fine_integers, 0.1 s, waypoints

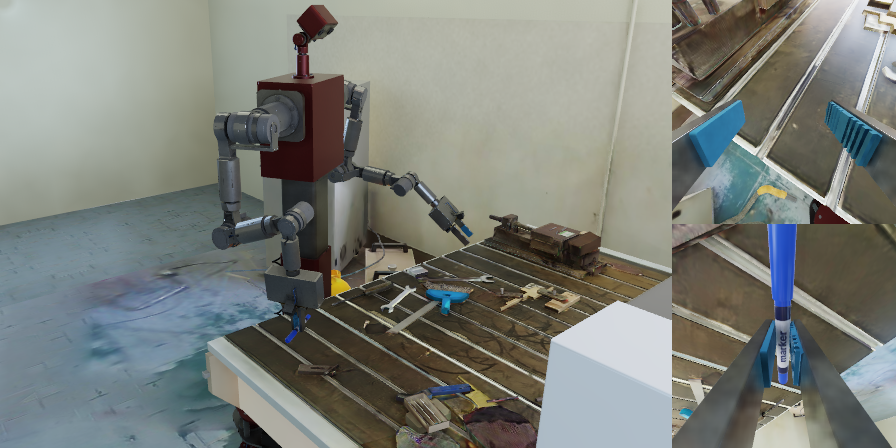R 146 -434 71, 0 15 -99, -100 1 0, 11. L 458 383 67, 73 2 -69, 1 -100 -2, 74. Base. Camera 739 -1722 873, -33 88 -34, 94 35 0
14559,-43450,7093,-21339,21508,1568,1136,45809,38252,6689,-28649,42,-12331,7400,0,0,0

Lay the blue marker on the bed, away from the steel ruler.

13837,-43943,4380,-21339,21508,1568,442,45818,38249,6715,-28624,84,-12363,7400,-2,0,-32
